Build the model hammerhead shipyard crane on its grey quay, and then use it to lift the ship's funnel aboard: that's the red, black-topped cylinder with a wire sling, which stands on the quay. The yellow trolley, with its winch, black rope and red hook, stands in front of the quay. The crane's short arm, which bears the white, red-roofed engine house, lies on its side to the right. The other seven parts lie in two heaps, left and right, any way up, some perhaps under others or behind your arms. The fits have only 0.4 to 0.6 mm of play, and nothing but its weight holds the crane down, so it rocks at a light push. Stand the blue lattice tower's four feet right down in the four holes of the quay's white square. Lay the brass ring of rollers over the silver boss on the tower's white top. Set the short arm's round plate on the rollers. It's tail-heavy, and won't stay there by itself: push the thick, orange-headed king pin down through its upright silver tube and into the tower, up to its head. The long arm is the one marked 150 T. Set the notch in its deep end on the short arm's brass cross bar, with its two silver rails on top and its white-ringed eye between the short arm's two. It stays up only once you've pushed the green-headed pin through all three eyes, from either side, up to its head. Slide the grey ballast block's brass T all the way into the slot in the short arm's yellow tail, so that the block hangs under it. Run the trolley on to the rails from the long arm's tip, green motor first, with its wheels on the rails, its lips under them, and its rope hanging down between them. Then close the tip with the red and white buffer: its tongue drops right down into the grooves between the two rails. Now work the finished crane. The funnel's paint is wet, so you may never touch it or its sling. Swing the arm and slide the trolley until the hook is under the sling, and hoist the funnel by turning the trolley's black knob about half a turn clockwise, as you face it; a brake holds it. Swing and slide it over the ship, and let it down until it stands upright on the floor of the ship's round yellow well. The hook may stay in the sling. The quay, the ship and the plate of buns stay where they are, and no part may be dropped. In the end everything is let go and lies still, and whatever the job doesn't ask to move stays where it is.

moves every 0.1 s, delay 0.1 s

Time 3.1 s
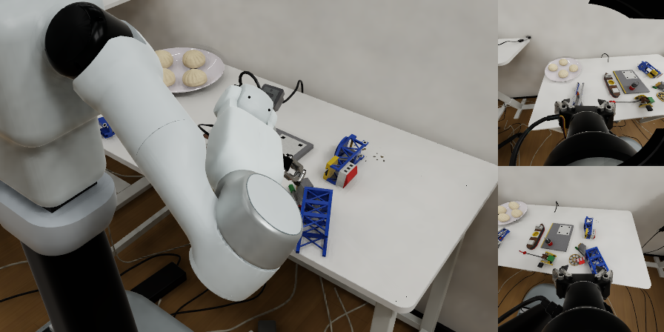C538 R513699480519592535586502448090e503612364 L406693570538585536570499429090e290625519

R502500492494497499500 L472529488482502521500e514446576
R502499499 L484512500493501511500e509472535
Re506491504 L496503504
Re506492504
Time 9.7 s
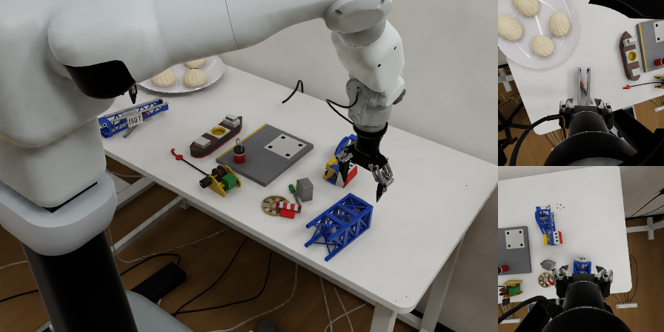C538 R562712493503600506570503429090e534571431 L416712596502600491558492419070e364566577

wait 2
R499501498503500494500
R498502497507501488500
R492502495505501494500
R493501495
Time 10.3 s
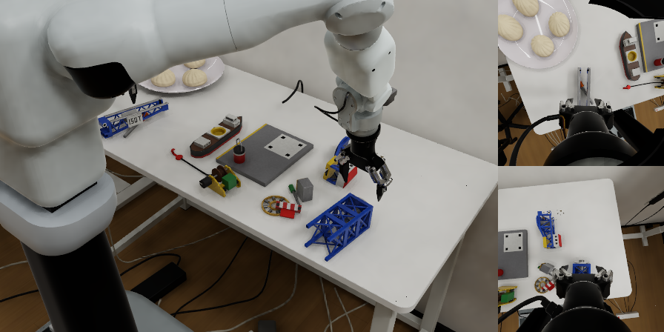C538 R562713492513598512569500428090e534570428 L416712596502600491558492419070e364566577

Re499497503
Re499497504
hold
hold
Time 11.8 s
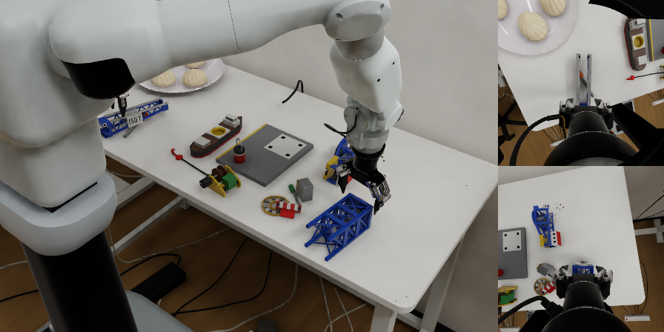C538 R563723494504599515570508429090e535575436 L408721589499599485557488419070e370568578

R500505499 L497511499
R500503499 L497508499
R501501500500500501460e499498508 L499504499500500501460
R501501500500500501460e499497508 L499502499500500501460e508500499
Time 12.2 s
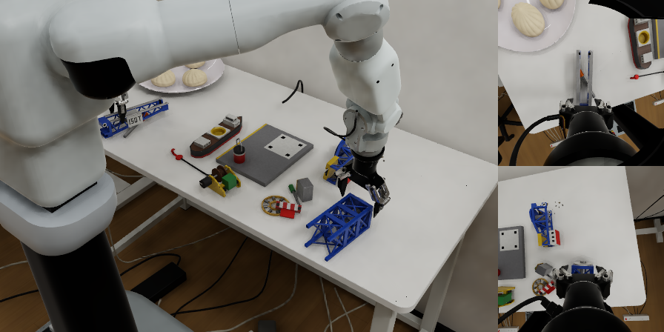C538 R562724494503599515570509429080e535576437 L408724589498599486557489419060e375569578

R502500499499500499460 L499501500500500500460e507499499
R501500500500500499460 L499501500500500500460
R500500501500500500460 L499501500500500500460
R500500500500500500460 L499501500500500500460
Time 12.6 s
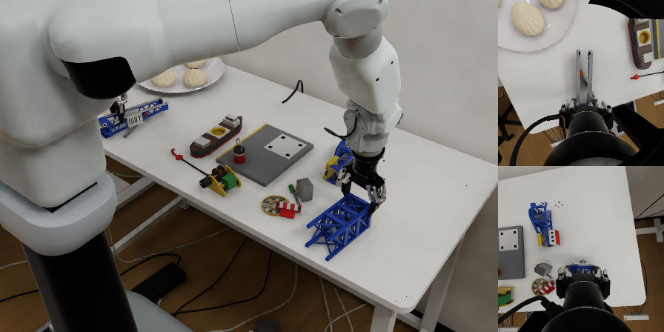C538 R563724494503599514570508429069e535576439 L408724589498599486557489419049e377568577

hold
hold
hold
hold
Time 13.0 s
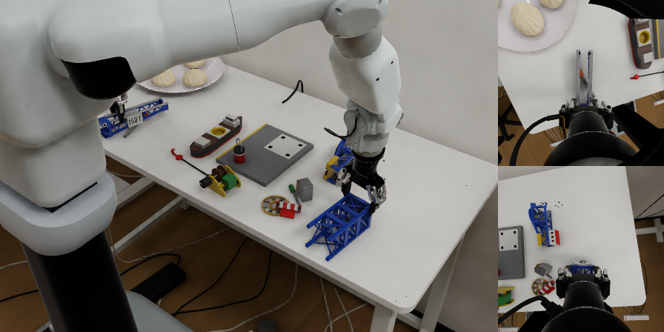C538 R563724494504599514570508429069e535575439 L407724588498599486557489419049e376566576

L499496499
L499491499
L500476494501501500490
L502465490502502499490e499464487
L508458480503506497490e500456482
L511457474505511496490
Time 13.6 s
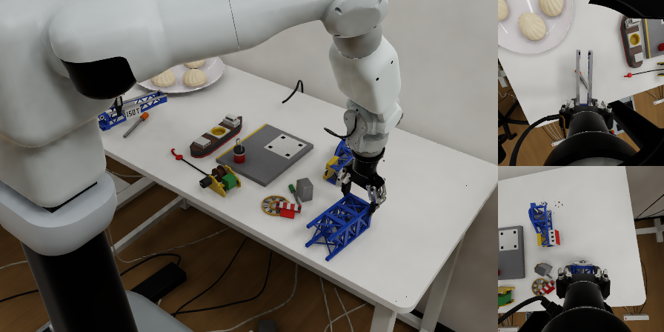C538 R563724494504599514570508429069e535575439 L408713585499599489554491416049e376557573

L523463473506520496490
L532469475507528495490
L540481485507537495490
L540491492506542496490
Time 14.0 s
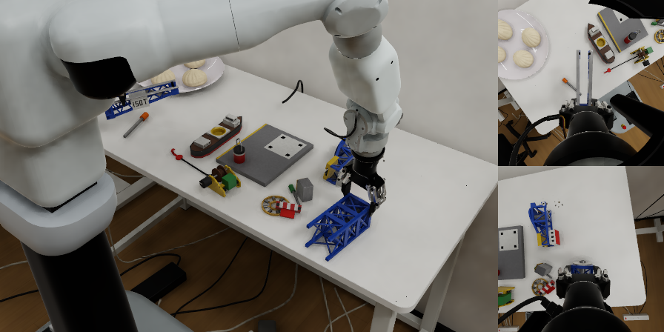C538 R563724494504599514570508429069e535575439 L420701577503600499516498401049e380546567

L537500500506544498490
L533505505506545499490
L528508507506545500490e515513503
L525510508506545500490e509515507
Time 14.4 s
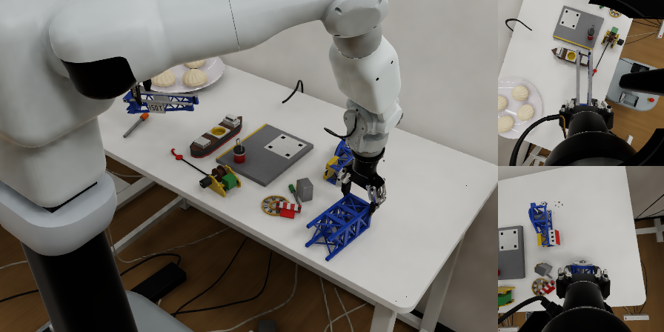C538 R563724494504599514570508429069e535575439 L434703579507600505443508418049e392547564

L524510508504544500490
L522510509505545502490
L520511512506545502490e512516504
L519512512505545502490e504520509
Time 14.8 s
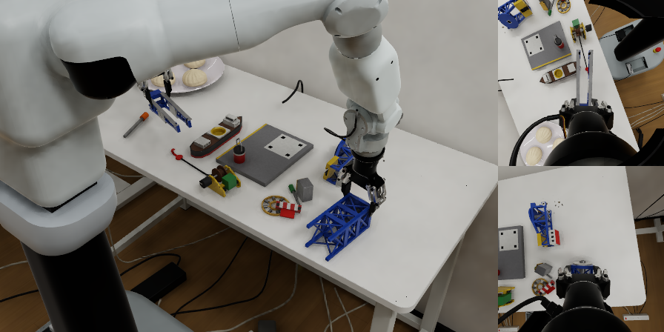C538 R563724494504599514570508429069e535575439 L442707583509599507406511466049e398552564

L521513511504544502490
L522513512505545502490
L522514514506545502490e505523508
L519515516506544503490e497528514
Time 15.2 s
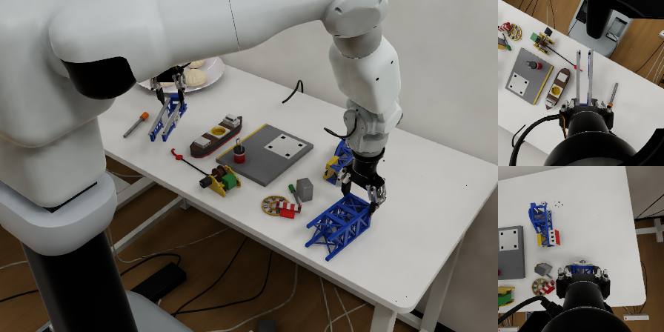C538 R563724494504599514570508429069e535575439 L451714588510599508409506542049e404561566

L522516512503539502490
L522516511503536502490
L515517511503526501490e500526508
L508517509503517501490e491526512
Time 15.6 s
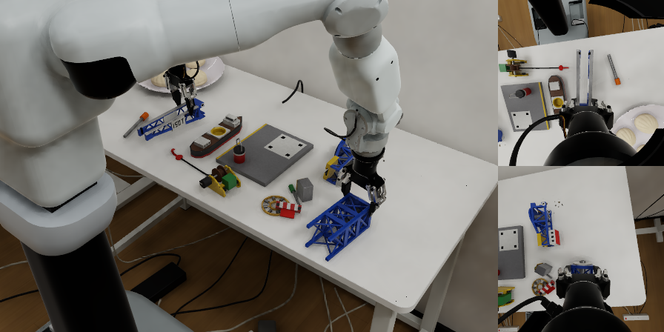C538 R563724494504599514570508429069e535575439 L457720591510599507437501577049e405570568

L505514503501507500490
L505511499
L503506500e492511506
L503503501e489509507
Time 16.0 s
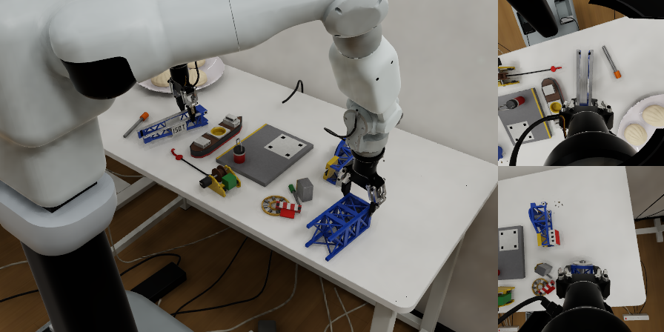C538 R563724494504599514570508429069e535575439 L458725592510599507442500581049e403576571

L502501500
hold
hold
hold
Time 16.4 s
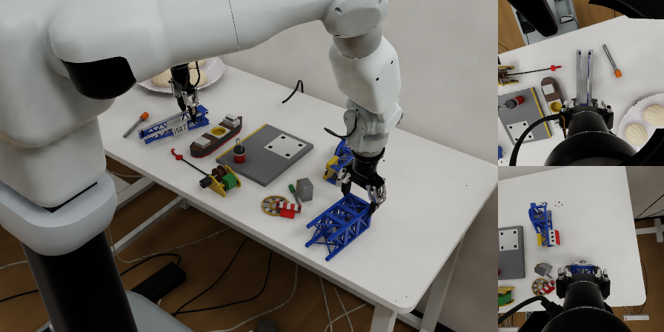C538 R563724494504599514570508429069e535575439 L458725592510599507441500581049e401578572

L501500499500500500516
L500500499500500500516
L500500499500500500513
hold
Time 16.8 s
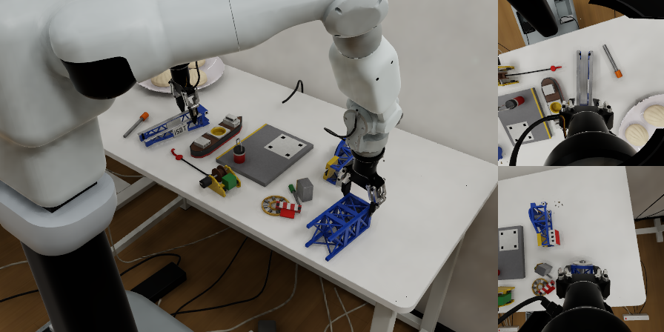C538 R563724494504599514570508429069e535575439 L458726592510599507441501581063e401578572

hold
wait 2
L500495500
L500491500
L494482501499497499500
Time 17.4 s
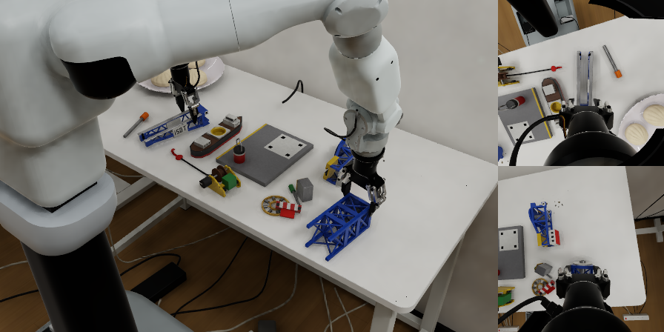C538 R563724494504599514570508429069e535575439 L458724592510599507442500581063e399576573

L488476502499493499500e476484506
L477477508499486500492e467485509
L471482508497480500492
L459492514497476500485
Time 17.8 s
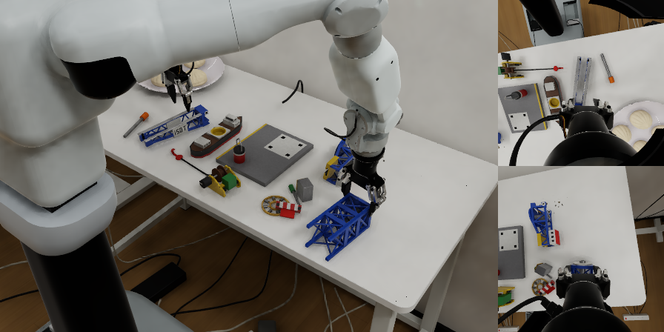C538 R563724494504599514570508429069e535575439 L450715594510599506427503568057e389572575

L451500519498474501490
L446510520497478503485
L450514519497484504490
L463512515499491504493
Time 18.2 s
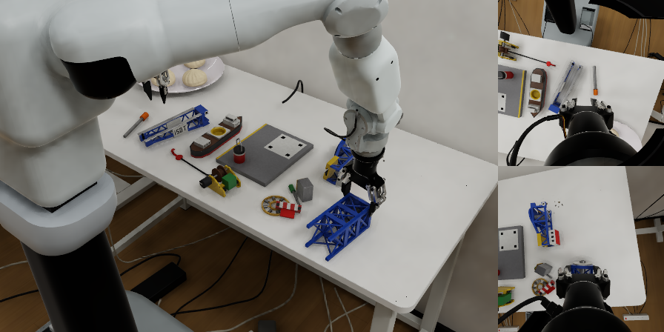C538 R563724494504599514570508429069e535575439 L429718603505600505409502541039e377571578

L474508511499496503500e484508504
L489503505e488506503
L496502503
hold
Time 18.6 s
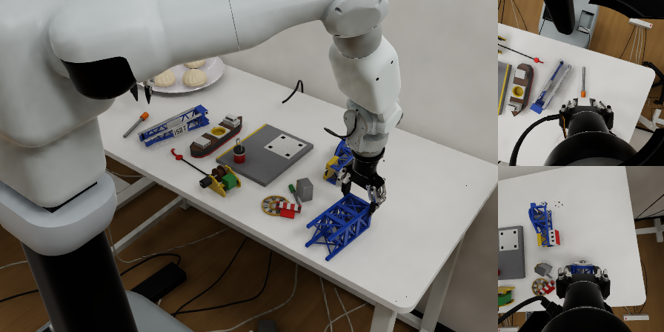C538 R563724494504599514570508429069e535575439 L425719605503600504408501539038e373574579

hold
hold
L499510500
L499520500
L499524500
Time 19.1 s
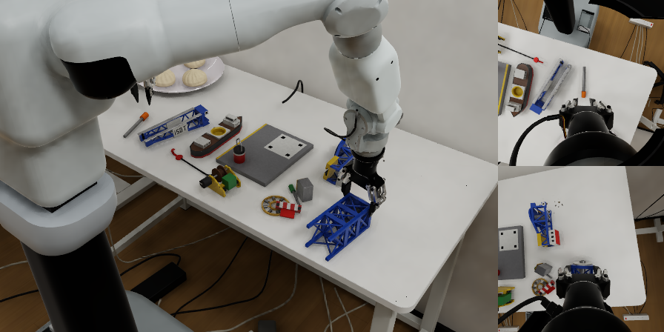C538 R563724494504599514570508429069e535575439 L424724604502600504408501539038e375577579

L500522500
L501517501500501500500
L501514501
L501509501
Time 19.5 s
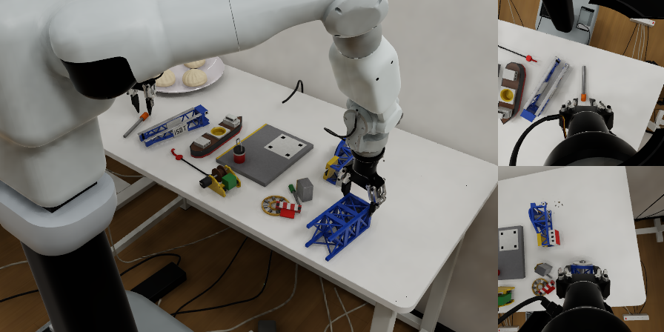C538 R563724494504599514570508429069e535575439 L424730605502600504408500539038e377581580

L501507500
L501503500500500499463
L501501501500500499463
L500500501500500500475
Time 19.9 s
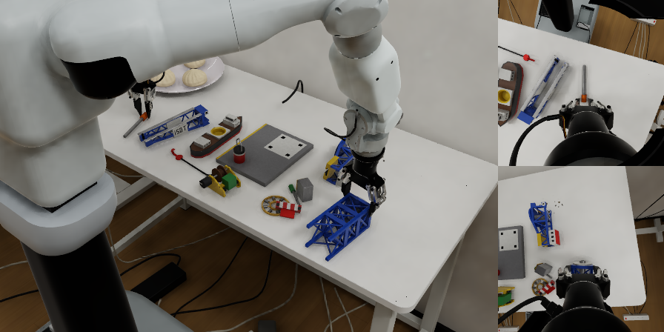C538 R563724494504599514570508429069e535575439 L424732605503600504408501540017e377583580

L500500500500500500485
L500500500500500500485
L500500500500500500485
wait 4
R500495500 L500495500
R500490500 L500489500
R501477503503501497490 L507475498499504497490
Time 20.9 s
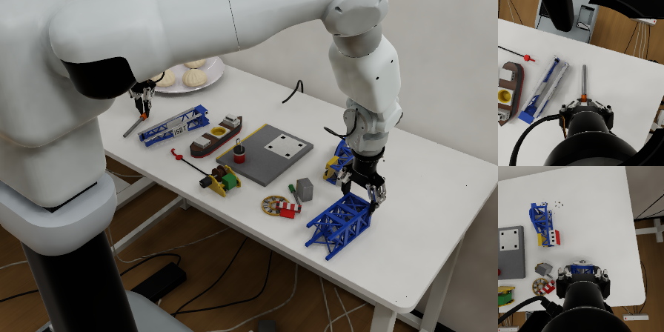C538 R563721494505599515570507429069e534572435 L425729604503600504409502541017e376580580

R502468504506503493490 L514465496498508495490
R502462508512505488490 L527458492496515489490
R501460511515506484490 L537456488495521484490
R497461511517506481490 L544458485495525480490
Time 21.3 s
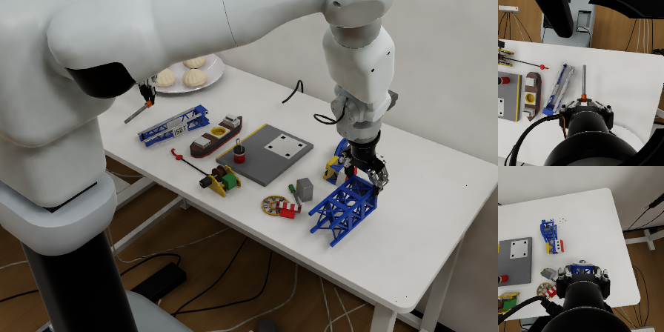C538 R566707498527591530566505425069e533567424 L436713600521598495424519562017e369574579

R496462512518506479490 L548460484496527477490
R493465511517507480490 L547465483498528475490
R492467511516507480490e502514486 L546469486499528473490
R492469513516505478490e505520501 L545474486501527471490
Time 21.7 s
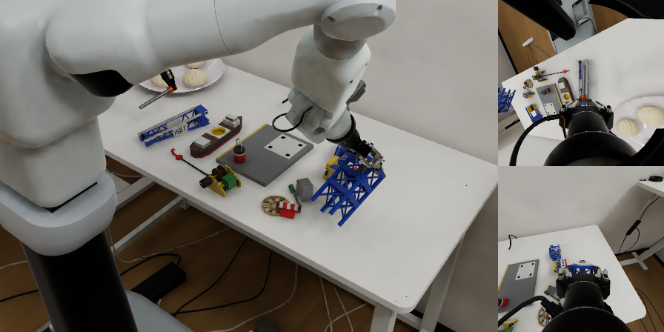C538 R567692503556570544560503420069e533568417 L454700593546586479463540583017e363574579

R490474513516505479490 L543477487504525471490
R489478512514505479490 L543479486506523470490
R488478517513503477490e509555513 L545478485507522468490
R486480519513503477490e506575496 L548479484509519468490
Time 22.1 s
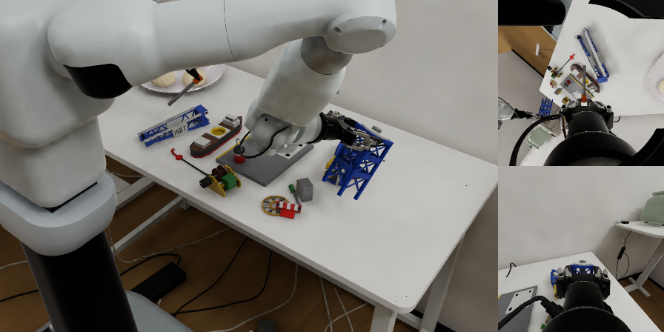C538 R566677511577536553556502417069e535580422 L472690587570561464514538592017e365582581

R492478512515506476490e502577502 L551479483510517468490
R491478514515506475490e486607472 L554476481510514469490
R486479521514505475490 L554476483511511471490e522538498
R487474521514506473490e450633458 L540481487508507480490e515530498
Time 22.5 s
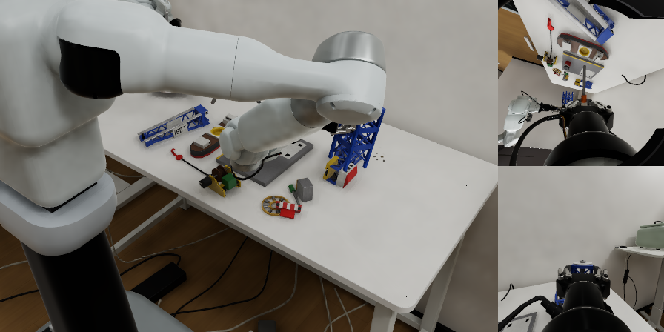C538 R560666521584501555555502416069e532610421 L494680579583533454545509589017e372594581

R488471520514508468490e445622479 L529485493504503486490
R480480527512506471490e445604499 L514492499502501493490
R473495532509503477490e450582516 L505498501
R465520538502496492490
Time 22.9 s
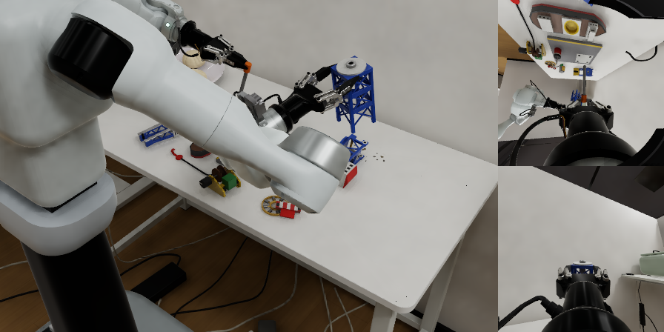C538 R553656534578462550552495415068e520640419 L501677577585525453548500588017e375600580

R462521545499490499490 Le494507500
R463524544498488503490e475527510 Le492509500
R464529541496487506490e473528504 L500498501
R468540532495489509490
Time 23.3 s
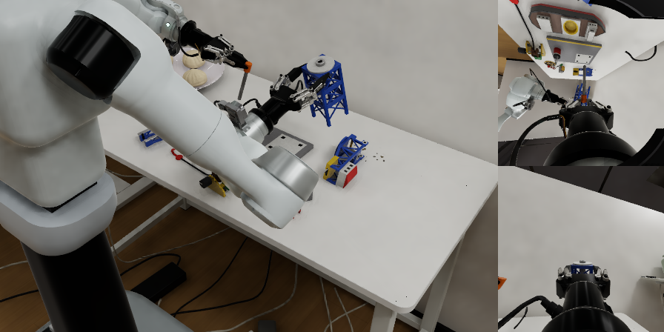C538 R538665552569466564566494425068e510653425 L501676577585524453548500588017e374602580

R469545530494489510490
R474542526496490509490
R478538521497492508490e484513506
R487531513497495505490e483513502 Le494508500
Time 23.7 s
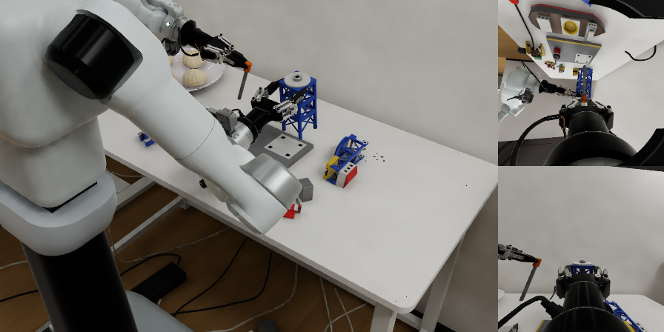C538 R527684564562480576577499436068e504659428 L501676578585525453548500587017e373603580

R492526506498498504490 Le494508499
R498515502
R499506501
hold
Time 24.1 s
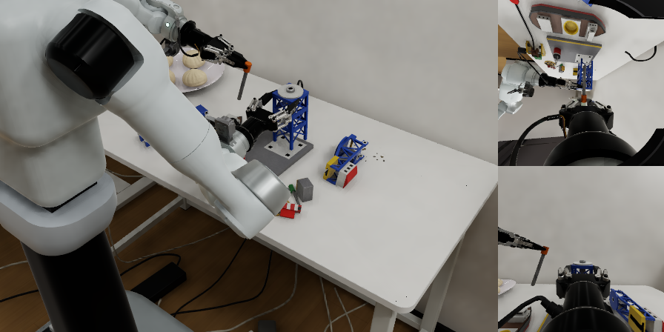C538 R526689565562483577578500437068e501661429 L501676578585524453548500588017e372604580

hold
hold
hold
hold
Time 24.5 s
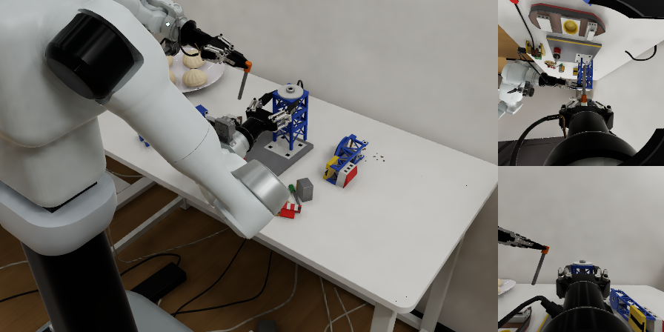C538 R526690565562483577578500437068e501661429 L501676577585524453548500588017e372604580

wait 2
R499500499500498500490
R498501499499497501490
R500502497498497502490
R498502498498496502490
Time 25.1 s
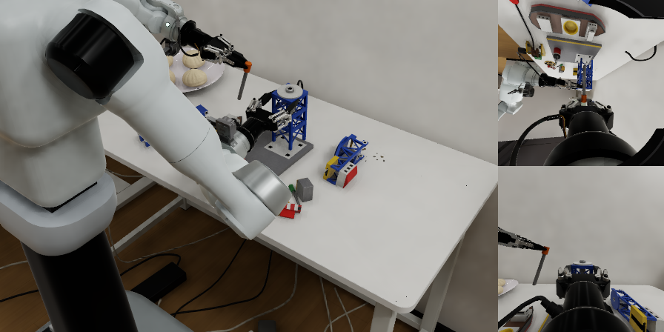C538 R525690564559485579580501440068e502661427 L501676578585524453548500588017e372604580

R498503498498496502490
R499504498498497501490e498501490
R500506498e494504492
R501508497
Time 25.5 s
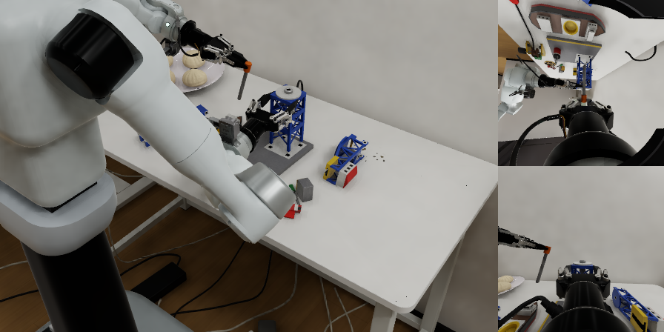C538 R525691564557487581582501443068e502660424 L501676578585524453548500588017e372604580

R499505499
hold
hold
hold
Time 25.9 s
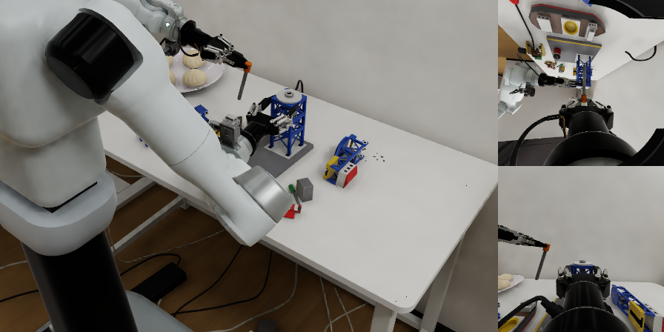C538 R525692564557487581582501443068e501661424 L501676578585524453548500588017e372604580

R499500501
R498501501500499501490
R499502501
R500503500
R500504499
R500505500e493505496
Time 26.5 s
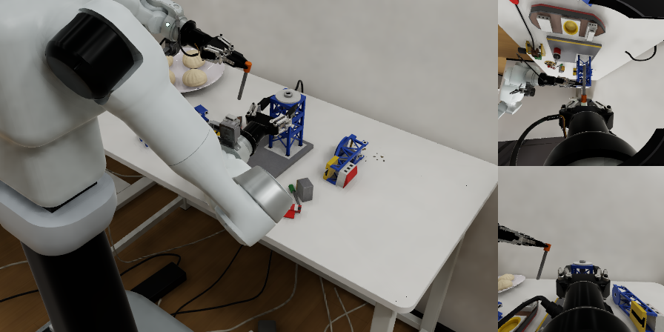C538 R525693564556487582582502443068e500661424 L501676578585524453548500588017e372604580

R499504500e493505496
R500504499
R500503499
R500503499
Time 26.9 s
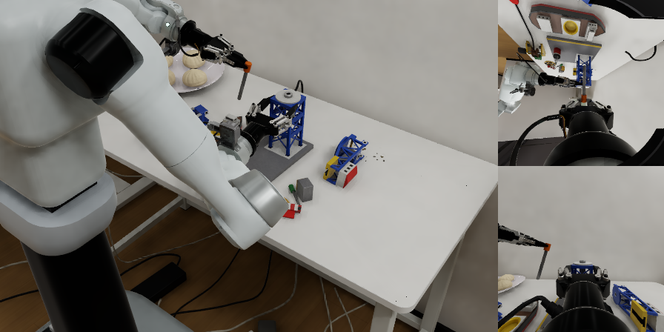C538 R525693564556487582582502443068e499662423 L501676578585524453548500588017e372604580

R500503499
R500503499
R500503499
R500503500
R500502500
R500502499
R500502499
R500502500
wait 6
R500500500
R500498500
R500498499
R500498499
R500496501
R500496501
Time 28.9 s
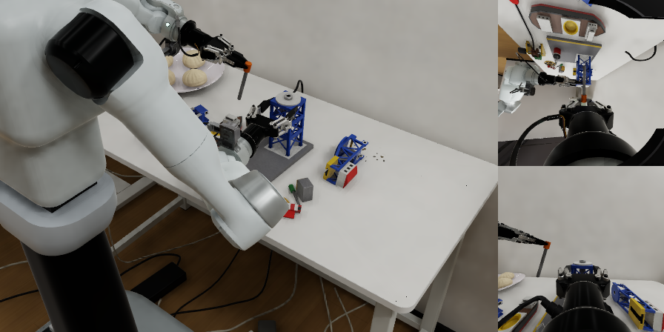C538 R525694564557489582582501443068e499662423 L501676578585524453548500588017e372604580

R500497501e493504496
R500499501e492505496
hold
R500497501
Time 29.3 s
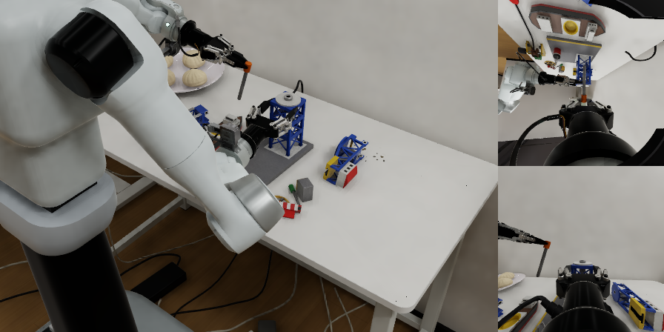C538 R525695563557489582582501443068e497663422 L501676578585524453548500588017e372604580

R500495501
R500495501
R500495501
R500495501
R500496501
R500496501
R500496501
R500497501
R500498501
